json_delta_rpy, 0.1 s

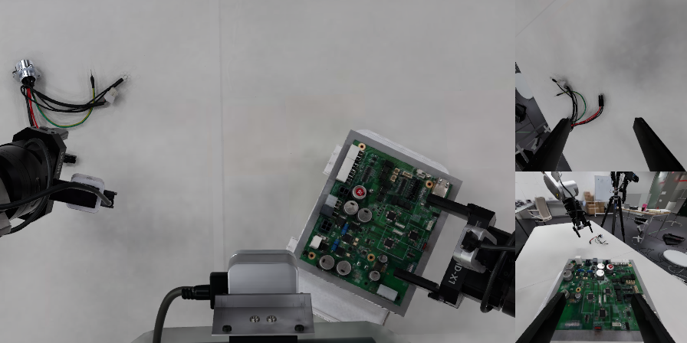R 182 -201 195, 44 83 -34, 88 -47 0, 87. L 307 282 89, 27 -16 -95, -91 29 -31, 86. Camera 124 2 1175, 15 -1 -99, -4 -100 0

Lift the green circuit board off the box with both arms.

{"right": {"position": {"x": 0.0, "y": -3.5, "z": -0.2}, "rotation": {"roll": -2.3, "pitch": 1.8, "yaw": 0.0}}, "left": {"position": {"x": -4.2, "y": -21.9, "z": 9.7}, "rotation": {"roll": 0.0, "pitch": 1.8, "yaw": -1.2}, "grip": 1.00}}
